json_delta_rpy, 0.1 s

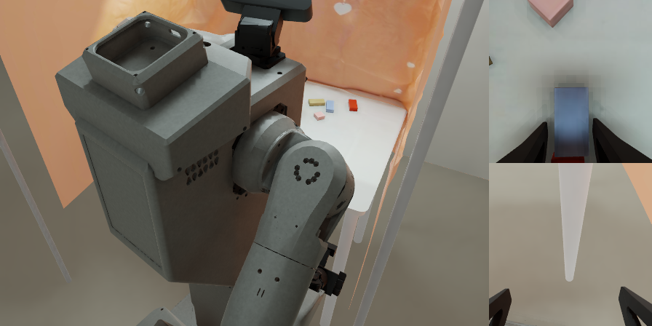R 239 -166 -192, 78 14 -61, 18 -98 0, 89. L 596 254 23, 12 -44 -89, -96 -29 1, 37. Base. Head 22 52. Camera -486 -474 912, 56 49 -67, 65 -76 0

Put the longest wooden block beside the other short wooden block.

{"left": {"position": {"x": 3.0, "y": 0.0, "z": 10.5}, "rotation": {"roll": 0.0, "pitch": -0.2, "yaw": 0.8}, "grip": 0.42}}
